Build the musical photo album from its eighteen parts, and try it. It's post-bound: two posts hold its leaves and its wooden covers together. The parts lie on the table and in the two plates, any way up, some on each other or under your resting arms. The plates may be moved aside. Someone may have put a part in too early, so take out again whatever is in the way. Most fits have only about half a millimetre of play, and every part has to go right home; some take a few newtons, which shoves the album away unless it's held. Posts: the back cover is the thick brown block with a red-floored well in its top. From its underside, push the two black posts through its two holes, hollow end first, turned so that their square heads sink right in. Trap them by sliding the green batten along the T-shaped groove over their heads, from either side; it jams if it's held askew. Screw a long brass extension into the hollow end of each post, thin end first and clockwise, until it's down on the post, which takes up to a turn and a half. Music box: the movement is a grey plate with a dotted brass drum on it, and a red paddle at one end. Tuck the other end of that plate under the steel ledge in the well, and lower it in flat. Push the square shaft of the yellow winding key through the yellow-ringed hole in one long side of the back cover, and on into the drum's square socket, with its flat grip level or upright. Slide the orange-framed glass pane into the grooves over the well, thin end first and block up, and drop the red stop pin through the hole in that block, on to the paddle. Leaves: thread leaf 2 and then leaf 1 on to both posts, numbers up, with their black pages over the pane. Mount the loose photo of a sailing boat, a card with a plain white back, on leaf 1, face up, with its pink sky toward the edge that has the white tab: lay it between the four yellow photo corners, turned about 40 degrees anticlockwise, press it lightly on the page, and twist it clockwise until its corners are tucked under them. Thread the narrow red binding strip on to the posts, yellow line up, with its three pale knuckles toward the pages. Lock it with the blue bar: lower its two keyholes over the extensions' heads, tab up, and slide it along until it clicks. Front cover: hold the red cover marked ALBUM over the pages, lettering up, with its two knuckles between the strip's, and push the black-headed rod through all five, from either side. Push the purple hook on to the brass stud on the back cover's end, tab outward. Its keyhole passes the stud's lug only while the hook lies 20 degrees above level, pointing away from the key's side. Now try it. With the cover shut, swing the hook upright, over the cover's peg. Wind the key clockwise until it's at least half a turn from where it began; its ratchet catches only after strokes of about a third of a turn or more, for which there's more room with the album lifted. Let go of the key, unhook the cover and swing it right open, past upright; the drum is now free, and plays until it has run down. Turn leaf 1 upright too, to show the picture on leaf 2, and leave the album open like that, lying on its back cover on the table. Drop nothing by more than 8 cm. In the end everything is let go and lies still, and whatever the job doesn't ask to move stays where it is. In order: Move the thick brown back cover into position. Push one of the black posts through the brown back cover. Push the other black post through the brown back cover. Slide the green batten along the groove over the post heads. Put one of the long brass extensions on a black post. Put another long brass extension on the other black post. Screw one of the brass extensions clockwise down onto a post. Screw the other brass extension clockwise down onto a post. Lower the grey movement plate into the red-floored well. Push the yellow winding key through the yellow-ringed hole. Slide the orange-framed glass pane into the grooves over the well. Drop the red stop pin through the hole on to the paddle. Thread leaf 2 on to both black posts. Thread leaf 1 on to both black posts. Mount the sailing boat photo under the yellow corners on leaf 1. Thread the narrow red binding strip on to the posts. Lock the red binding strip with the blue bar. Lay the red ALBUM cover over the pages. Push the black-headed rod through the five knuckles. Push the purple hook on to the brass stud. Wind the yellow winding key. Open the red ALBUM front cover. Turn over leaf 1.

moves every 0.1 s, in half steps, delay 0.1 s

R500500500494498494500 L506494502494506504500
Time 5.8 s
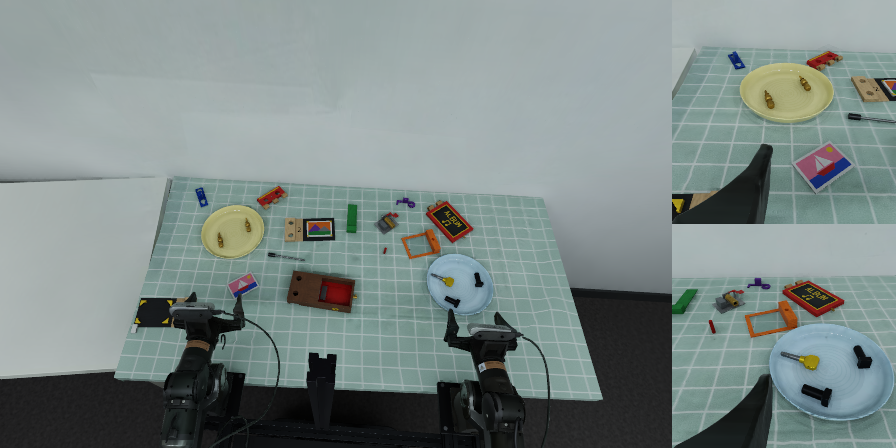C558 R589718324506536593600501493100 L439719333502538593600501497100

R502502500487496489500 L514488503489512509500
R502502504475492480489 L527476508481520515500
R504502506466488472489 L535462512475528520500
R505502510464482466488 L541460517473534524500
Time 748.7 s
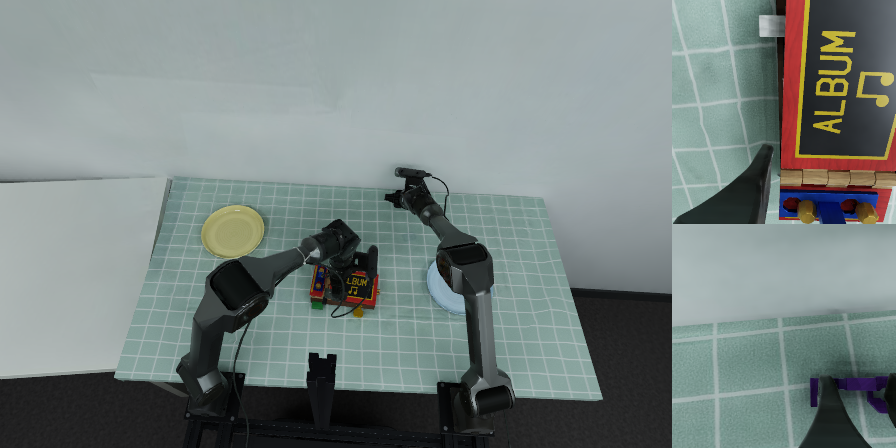C558 R565753428508582556599500486032 L511738351499600502485502401099

R500496504
R500496502
R500496502
R500496502
R500496504
R500496504
R500496502
R500496502
R500496502
R500496502
R500496502
R500496502
R500496502
R502496502
R502496502
R500496502
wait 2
R500496502
R500496502
R500496502
R500496502
hold
R498498500 L502516500
R498498500500502500500 L500534502498500504500
L500548504
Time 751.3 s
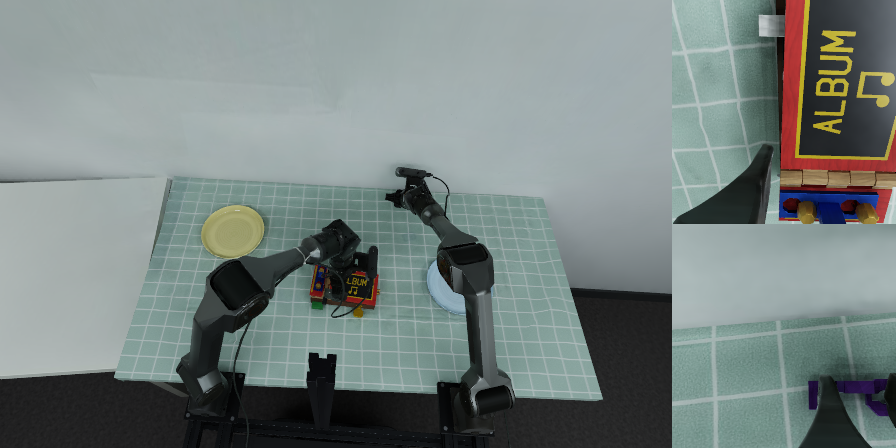C558 R565753428508582557599500486032 L511739351499600501485501401099

R496498500 L500556504498502504500
R496498500 L500540502
L500536500
L500534500
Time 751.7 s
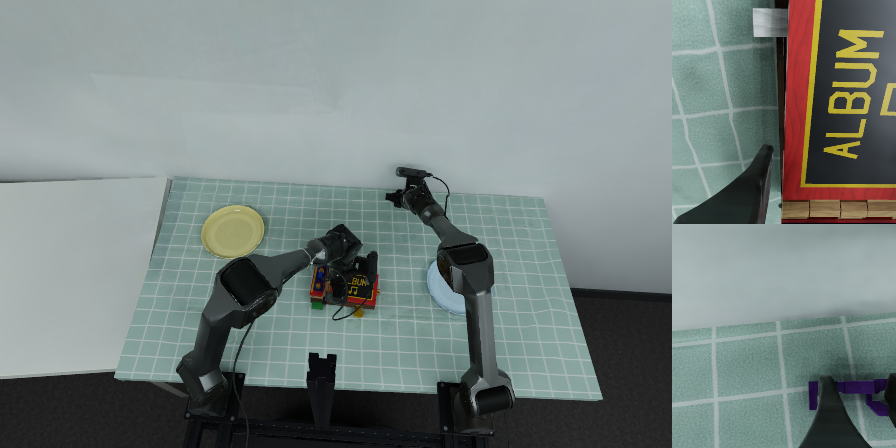C558 R565753428508582557599501485032 L511746351496600500484499401099

L498532500
L498530500
L498528498
R500504498 L498526498
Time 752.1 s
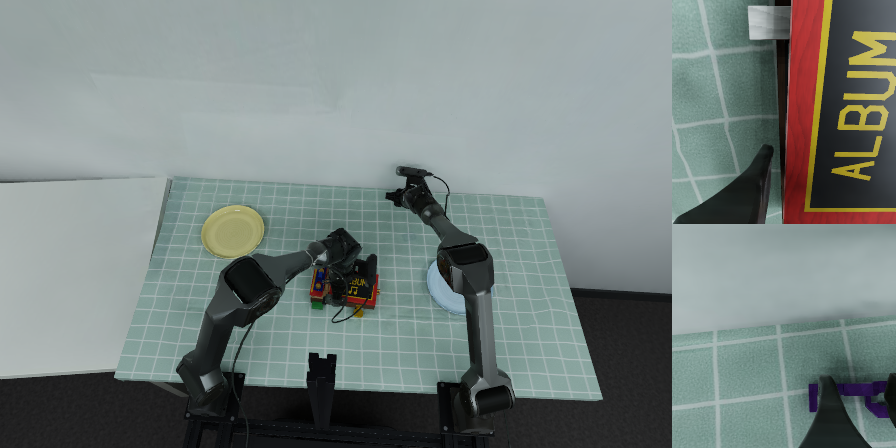C558 R565752429508582557599501485032 L511750351496600500484499401099

R500504498 L498520498
L498518500
L498520498
L498520498
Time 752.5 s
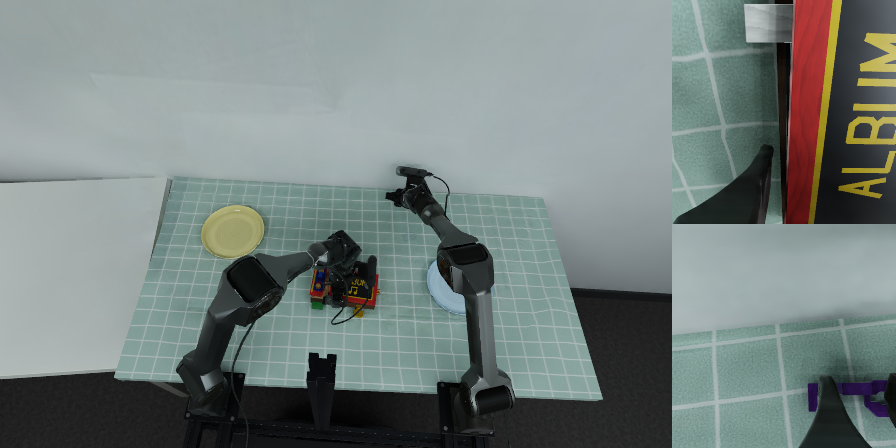C558 R566752429508582557599501484032 L511753351497600500484499401099

L498518498
L498514498
L496512498
L496510498
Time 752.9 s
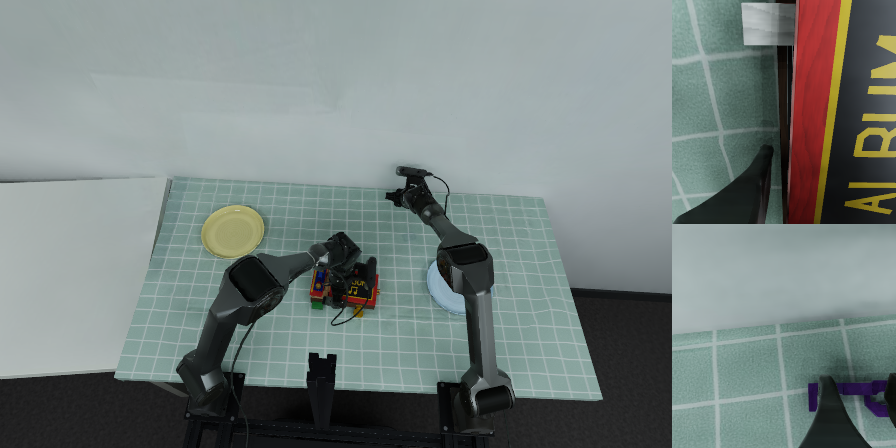C558 R565752429508582557599501484032 L511754351497600500484499401099

L496510498
L498508498
L498508498
L498508498
L496508498
L496506498
L498506498
L498506498
L498506498
L498506498
L496506498
L496506498
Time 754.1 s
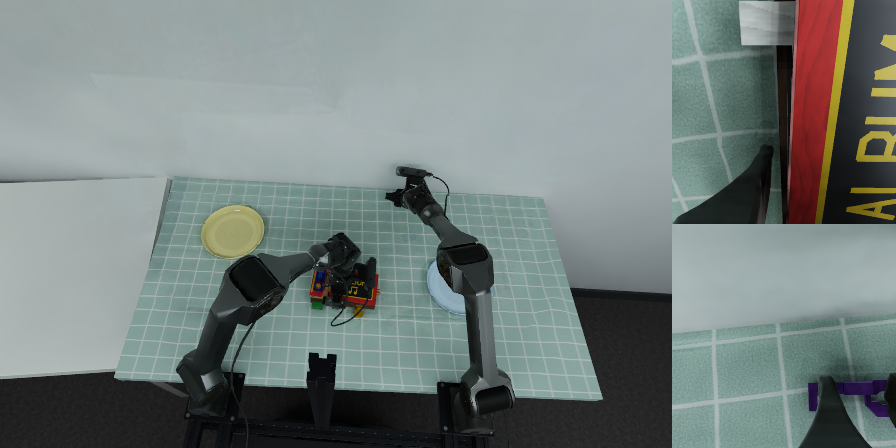C558 R565752429508582557599501485032 L511755351497600500484500401099

L498504498
hold
hold
R500500500498500500475 L498502500500498500475
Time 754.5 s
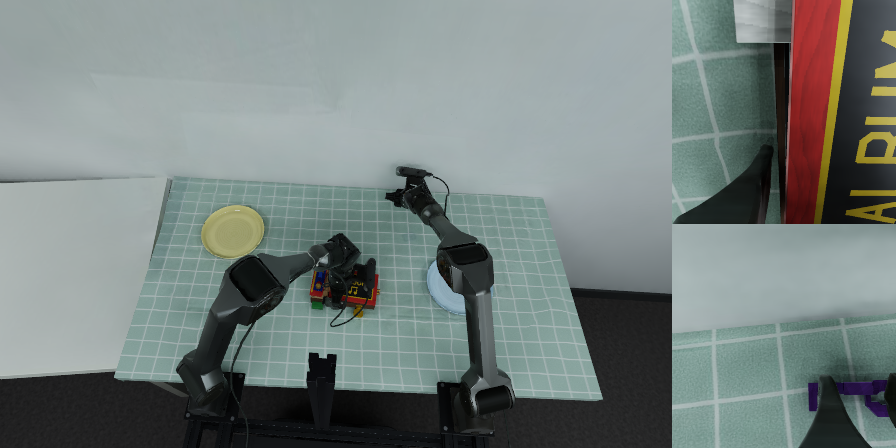C558 R565752429508582557599501485032 L511755351497600500484500401099

R500500500498500500475 L498502500500498500475
R500498500500500500488 L498500498498500500486
R500498500500500500492 L498500498498500502488
R498498500500500500492 L498502498498500502488
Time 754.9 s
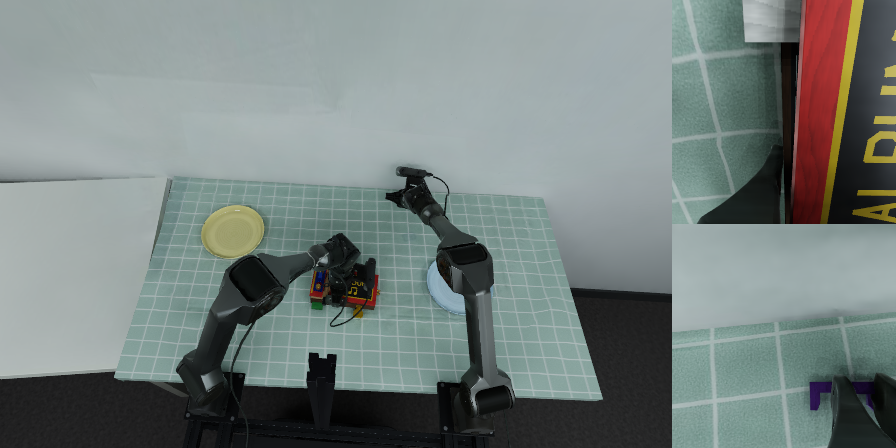C558 R566752428509582556599500484016 L511755352497600500484500401087

R498498500500500500492 L500502498500500500488
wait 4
R500478494 L498478496
R499460488 L498456496
R504444474498506506490 L515444485501496490490
R510432465497510510490 L532430474503492480490
R517436449491518519490 L554428467508488465490
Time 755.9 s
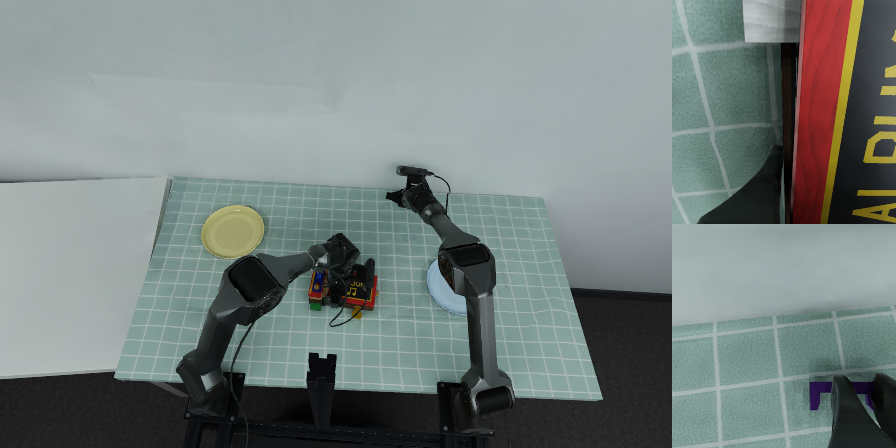C558 R566748426510583555599500483016 L510754350496600499485499401087

R522444435488526525490 L574430463511484455490
R523460446489522523490 L569442476511488457490
R524464442490524525490 L567444480511486457490
R524462436488526527490 L565440480511482455490
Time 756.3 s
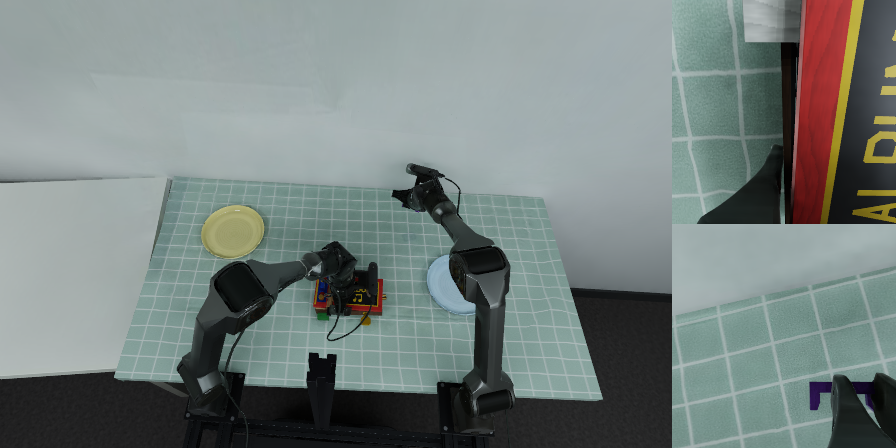C558 R568740416506587548596508473016 L515750343509600501491502400087

R520464441489524523490 L561440484511484459490
R516462437488526525490 L561436486511482457490
R512462429488528527490 L559432488513482455490
R510466435490524525490 L556432493511482459490
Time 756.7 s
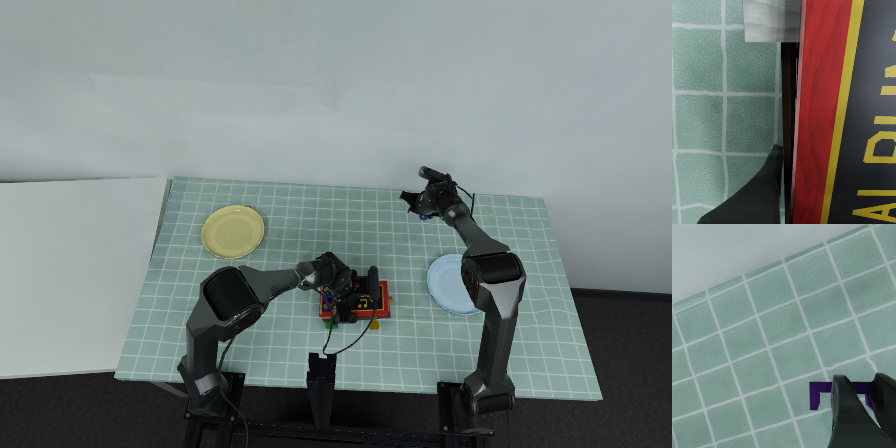C558 R570735406502591541591516461016 L519749339522597505498505400087

R508466431490524527490 L552434497512484461490
R505464428488526529490 L548434501510484465490
R506468432488524527490 L544436503510486467490
R502468428488524527490 L542436505510488469490
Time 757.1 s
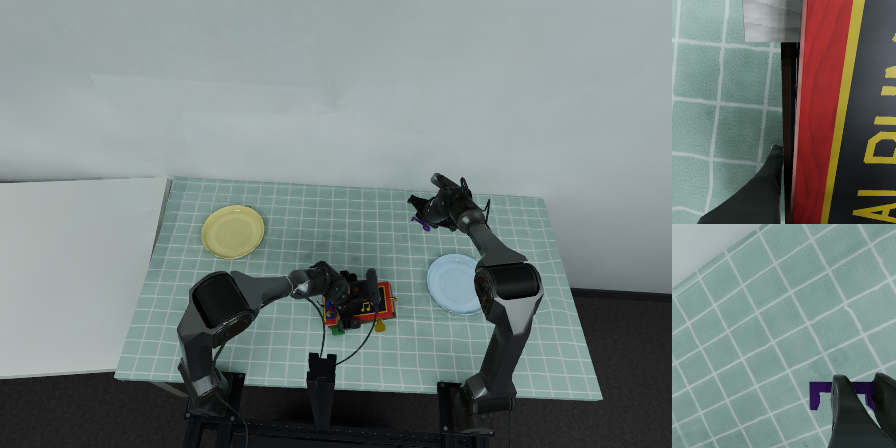C558 R571731394494594534582524448016 L522747336532595508506507400087

R497468422488524527490 L541438507510490471490
R495470426488522527490 L541438509510490473490
R493470426488524527490 L539440512510492473490
R491470422488524529490 L539440514510492475490
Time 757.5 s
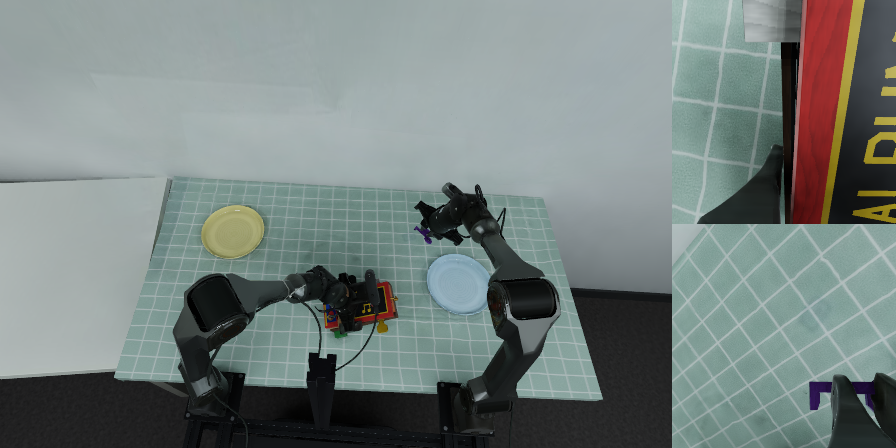C558 R570726382486595528572530437016 L523746334535593510510507401087

R489472427488522529490 L537440514510494475490
R485472425488522529490 L537440514511494477490
R481470421488522531490 L537440514509494477490
R481472425488522529490 L537442514509494477490
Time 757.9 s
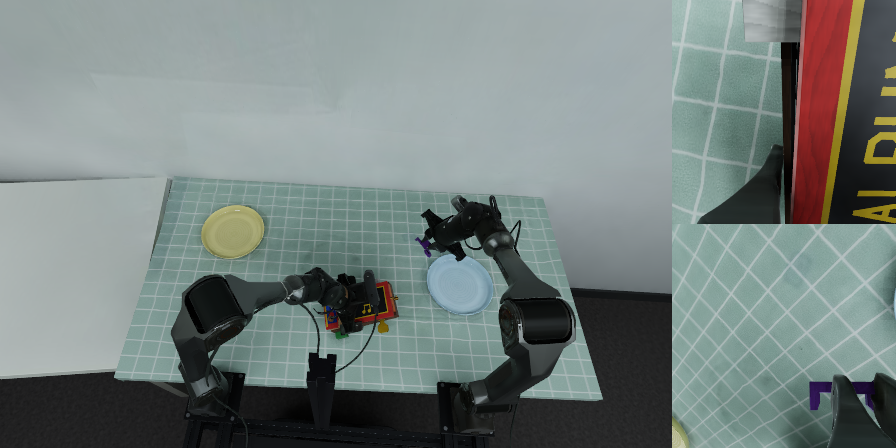C558 R568722369475594524560534428016 L523745334537592511511507401087

R477474425488522531490 L537442516511494477490
R477474423488520531490 L537442516511496477490
R477476427490520529490 L537442516511496477490
R478478437490518527490 L537442516511496479490
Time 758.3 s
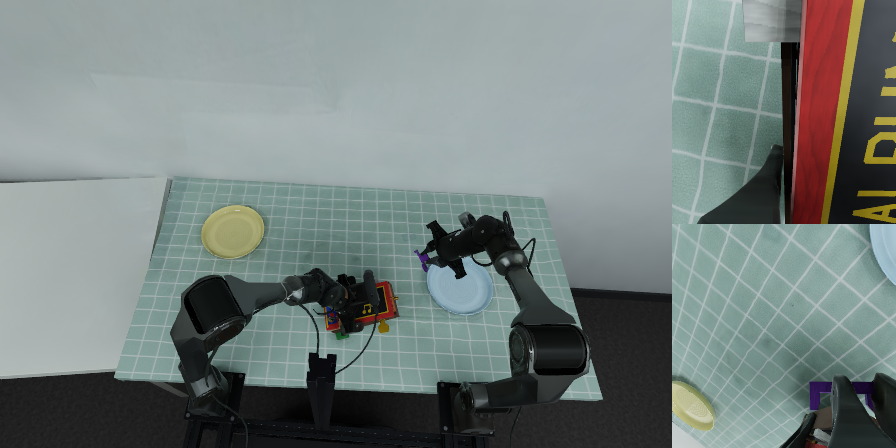C558 R564718357464591521547537420016 L523745334538592511513507401087

R479482449491516523490 L535442516511496479490
R481484457493512520490 L535442516511496479490
R488488473497510514490 L535442518511498479490
R489492479497508512490 L535442518511498479490
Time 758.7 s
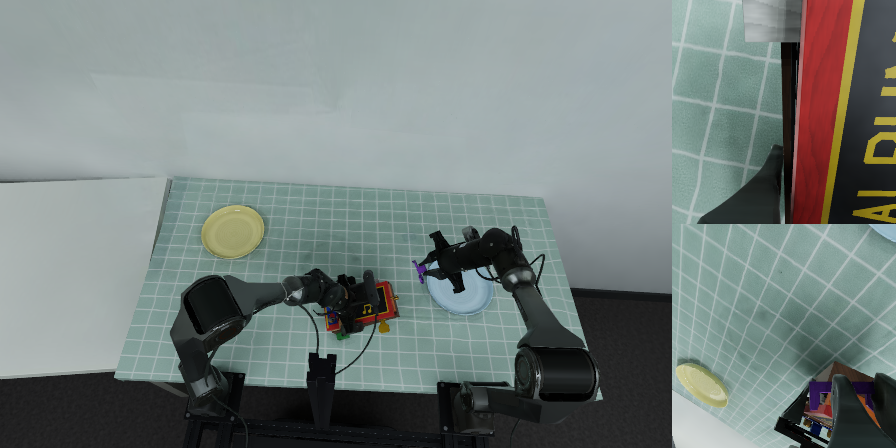C558 R561715348456588519538538415016 L523745334538592511513507401087

R489496481497508510490 L535442518511498479490
R489498481497508510490 L535442518511496481490
R491498487499506510490 L535442518511496481490
R492502493499504508490 L535444518511496481490
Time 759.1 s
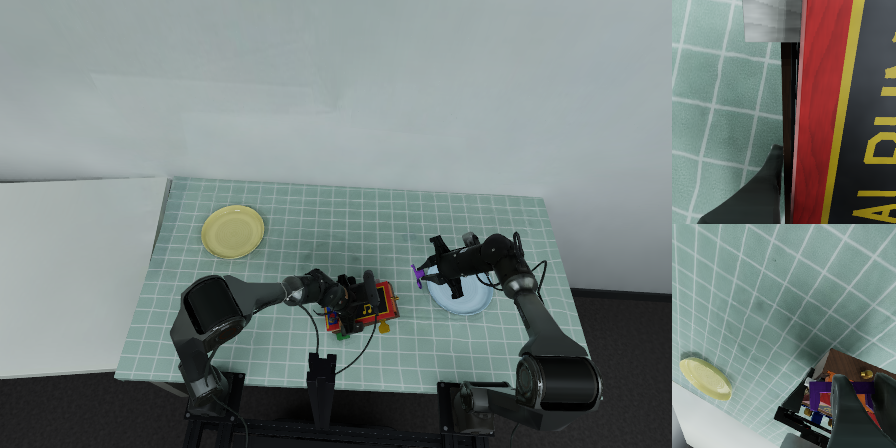C558 R560715345453586519534537414016 L523745334538592511513507401087

R492508497500504506490 L535442518511498479490
R494508498 L535442518511498479490
R494508500 L535442518511498481490
R494504504 L535442520511498481490
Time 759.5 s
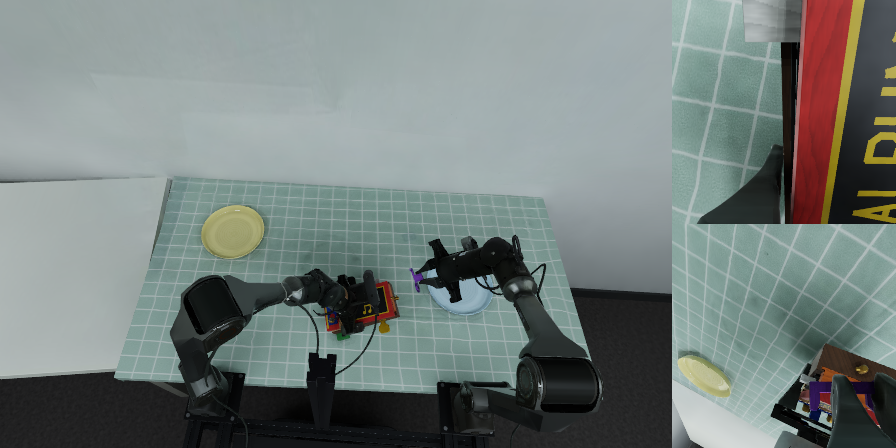C558 R559717344452586517533536413016 L523745333538592511513506401087

R494504506 L535442518511498479490
R494504506 L535442518511498481490
R496502506 L533442520511496481490
R498500506 L533442520511496481490
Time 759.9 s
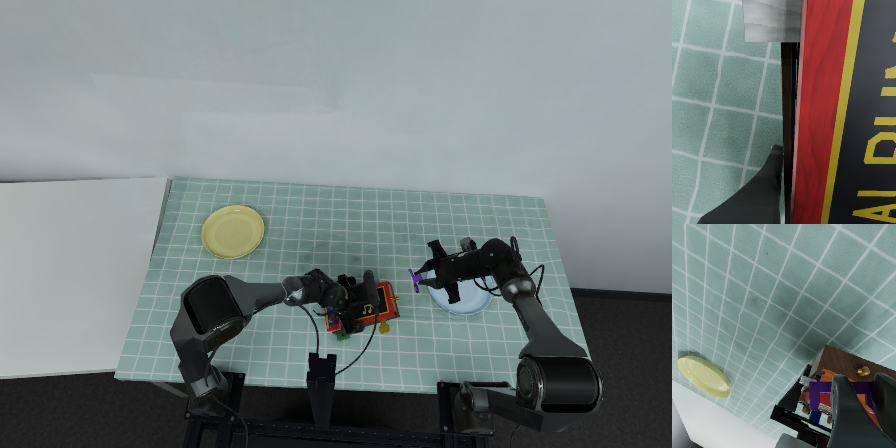C558 R558717344452586518533537413016 L523745333538592511513506401087

R498500506 L535442518511498481490
R498500506 L535442518511498481490
R498500506 L535442518511498479490
R498500506 L535442518511498479490
R498500506 L535442518511498481490
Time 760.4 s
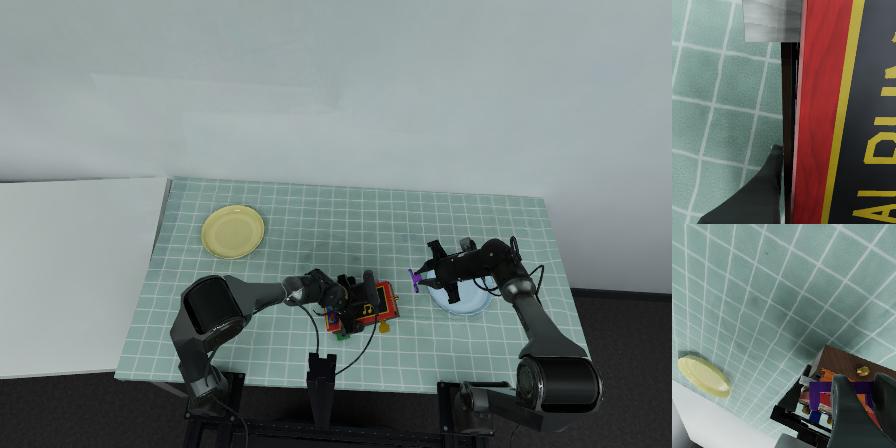C558 R558717344452586518533537413016 L523745333538592511513506401087

R498500504 L533442520511498481490
L533442520511498481490
L535442520511498481490
L535442520511498481490
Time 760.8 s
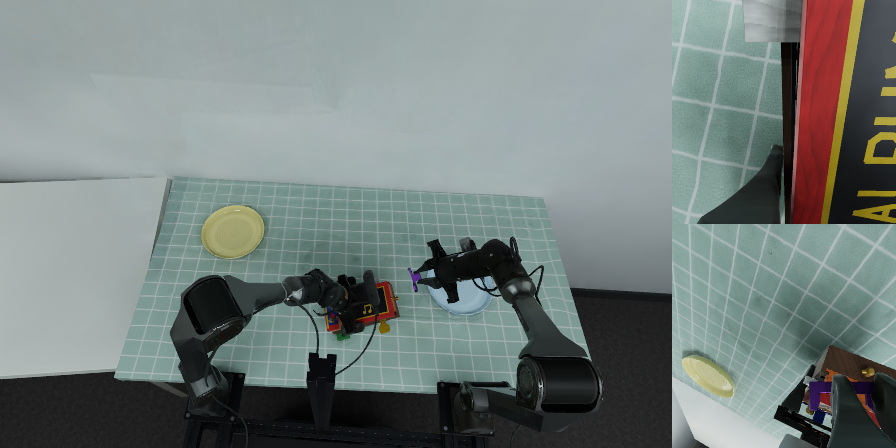C558 R558717344451585519532538413016 L523745333538592511513506401087

L533442520511498481490
L533442520511498481490
L500500500500500500490
hold
L504492502
L515476509506500494490
L521468515507500490490
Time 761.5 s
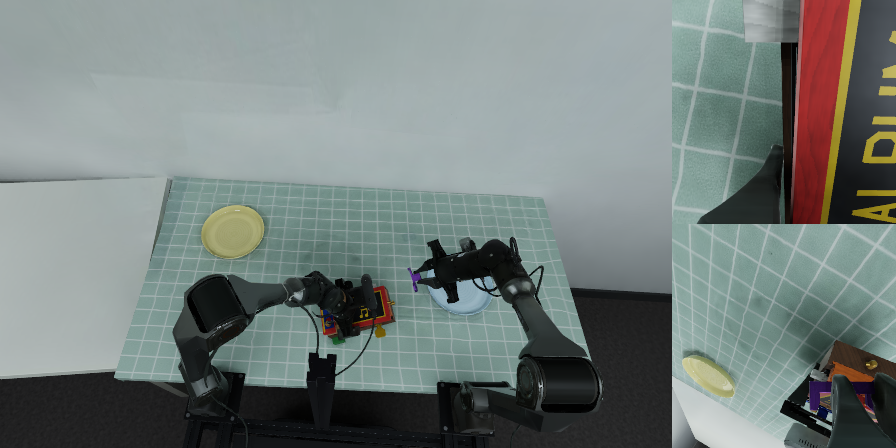C558 R558718344451585519532538413016 L521748332535593508513504401087

L517476511505500492490
L506492504502500498490
L500498500500500500490
hold
L502496502
L502496502
L502496502
L502496500
L502496500
L502496502
L502496502
L502496502
L502496502
L502496502
L502496500
L502496500
L502496500
L502496502
L502496502
L502496500
L502496500
L502496502
L502496502
L502496502
L502496500
L502496500
L502496500
L502496502
L502496502
L502496502
L502496502
L502496500
L502496500
L502496502
L502490502
L502484502
L504478502
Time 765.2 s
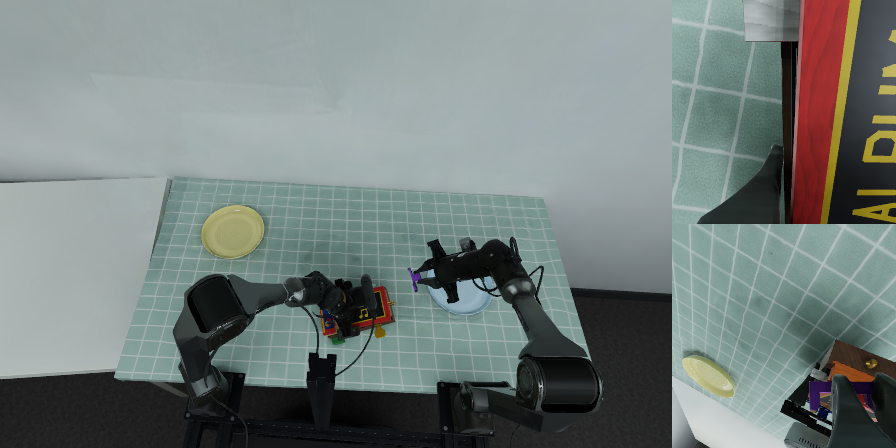C558 R558717344451585519532538413016 L520749331534594508513503401087

L506474504
L513468509504498494490
L517464513505498490490
L521462515507496488490
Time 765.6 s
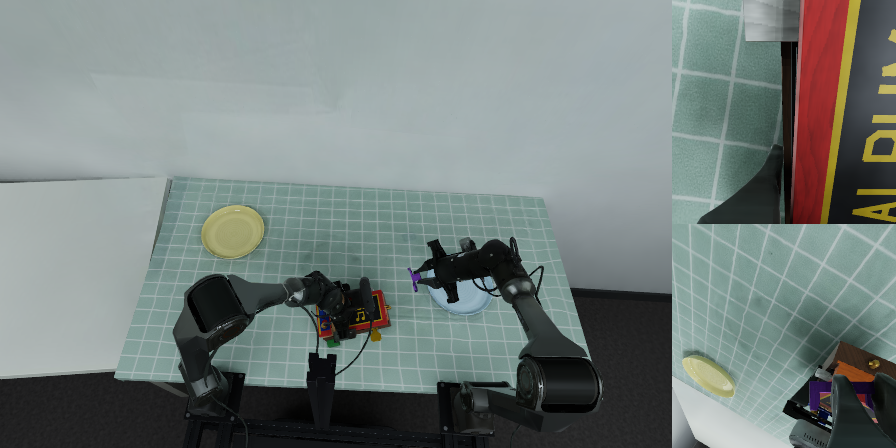C558 R558717344451585519532538413016 L518750330529595505511502401087

L523460515507496488490
L523460515507496488490
L523462517507496488490
L525462514507498488490
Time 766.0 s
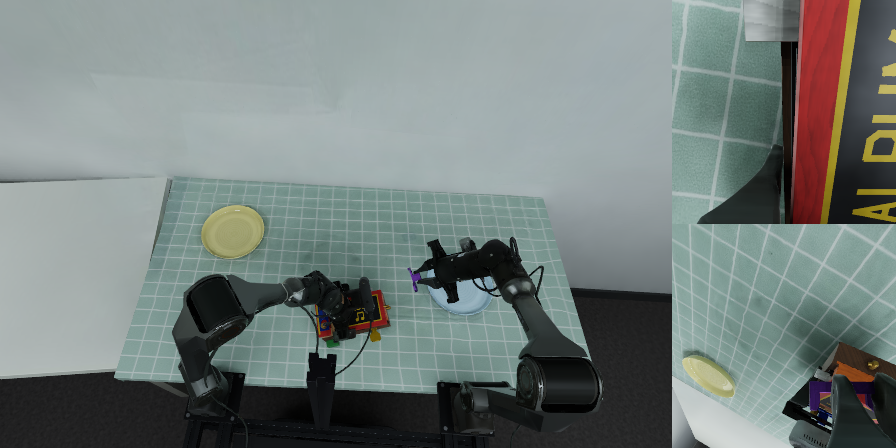C558 R558717344451585519532538413016 L518749330529596505511502401087

L525462516507498486490
L525462516507498486490
L525462516507498486490
L527462514507496486490
L527462514507496486490
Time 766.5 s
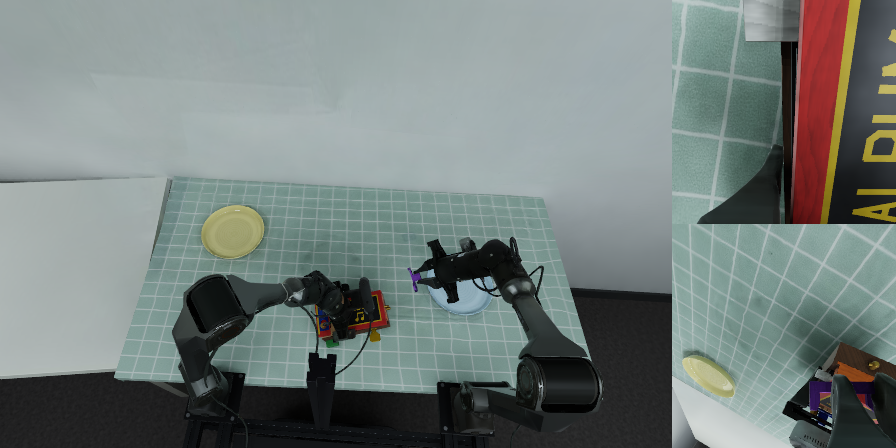C558 R558717344451585519532538413016 L517750330529596505510502401087

L527462514507496486490
L525462516507496486490
L525462516507496486490
L525462516507496486490
L527462516507496486490
L500500500500500500490
L500500500
hold
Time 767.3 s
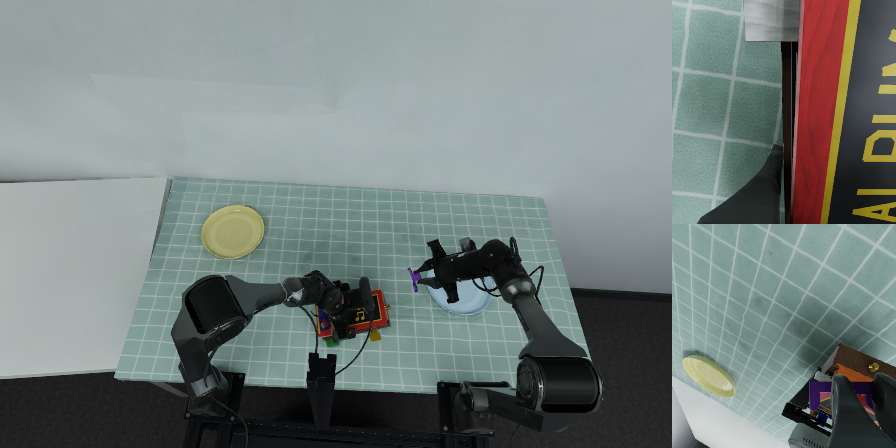C558 R558717344451585519532538413016 L518749330529596505510502401087

L504494502
L506492506
L506494506
L502498504502500498490
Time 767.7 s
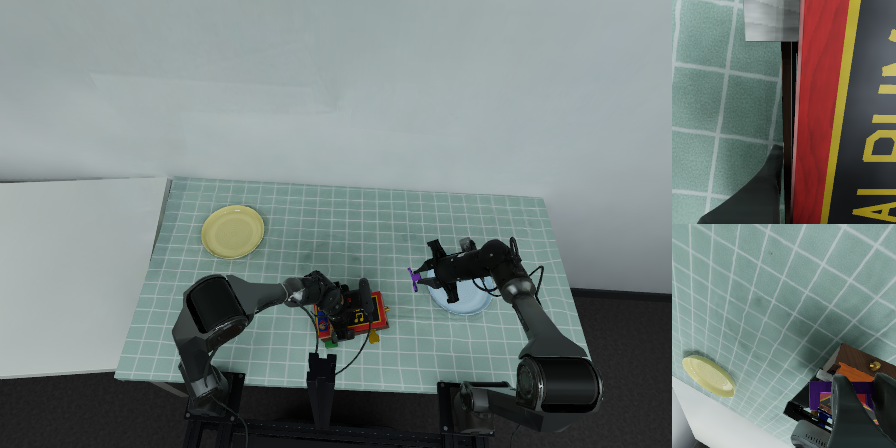C558 R558717344451585519532538413016 L517750329528596504510501401087

L502500502500500500490
hold
L504496504
L506494504
L506494504
L506494504
L506494504
L506494504
L506494504
L506494504
L506494504
L506496504
L506496506
L506496506
L504494504
L504474504
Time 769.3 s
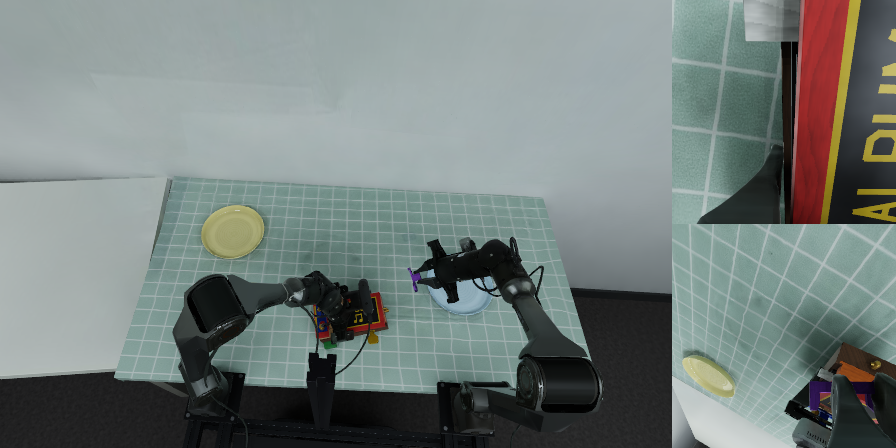C558 R558717344451585519532538413016 L516750329527596503510500400087

L504452504
L504428504
L506412504504498494490
L506408508505498492490
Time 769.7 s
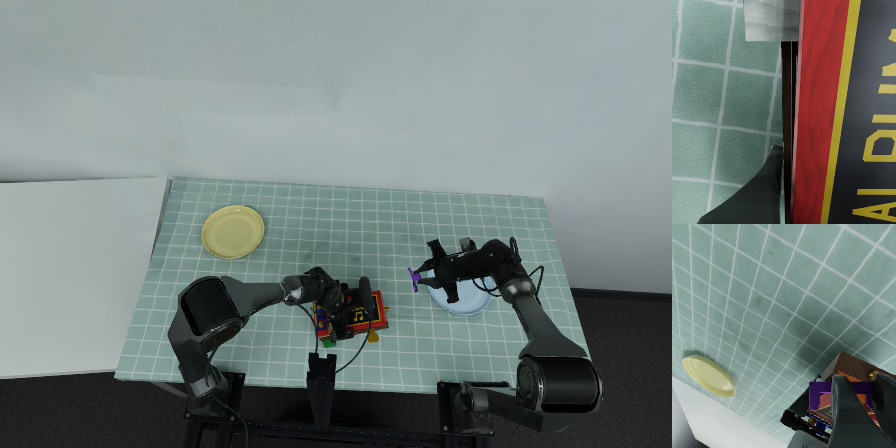C558 R558717344451585519532538413016 L516745328526597502509500400087

L503408510505498492490
L499414522509496485490
L496418532513496479490
L495428542514496475490
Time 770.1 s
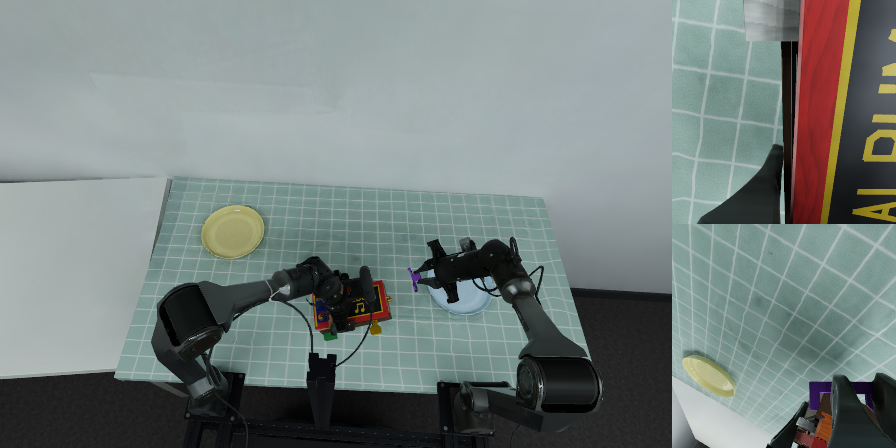C558 R558717344451585519532538413016 L516732330529595505511502401087

L495434542514496473490
L500448534512496475490
L504458528511496479490
L505466522509496483490
